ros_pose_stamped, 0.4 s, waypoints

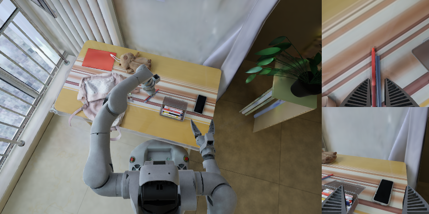R 335 -265 198, 93 -1 -38, 0 -100 1, 119. L 591 54 31, 8 -9 -99, -74 -68 0, 29. Camera 52 2 1277, 33 -1 -94, -1 -100 1
right_pose: {position: {x: 0.3346, y: -0.2653, z: 0.1977}, orientation: {x: 0.830, y: 0.000, z: 0.558, w: 0.004}}
right_gripper: {position: 0.1186}
left_pose: {position: {x: 0.5912, y: 0.0537, z: 0.0311}, orientation: {x: 0.914, y: -0.402, z: 0.054, w: 0.026}}
left_gripper: {position: 0.0288}

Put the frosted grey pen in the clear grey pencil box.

left_pose: {position: {x: 0.5915, y: 0.0571, z: 0.0179}, orientation: {x: 0.914, y: -0.402, z: 0.053, w: 0.024}}
left_gripper: {position: 0.0294}
